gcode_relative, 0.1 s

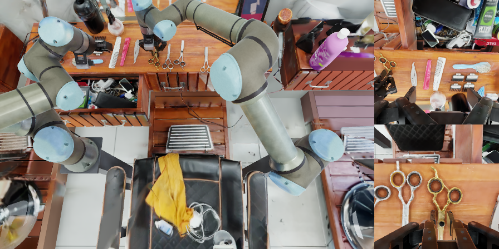R 519 170 22, 0 -1 -100, -1 100 -1, 22. L 399 373 202, 48 3 -88, -4 100 1, 87. Camera -174 -4 950, 32 1 -95, 1 -100 -1

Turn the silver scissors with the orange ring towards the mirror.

T1 G91 G1 X-6.4 Y-7.1 Z23.2 A0.1 B-1.1 C-0.1 S24.4
T2 G91 G1 X0.0 Y0.0 Z0.0 A0.0 B0.0 C0.0 S87.6
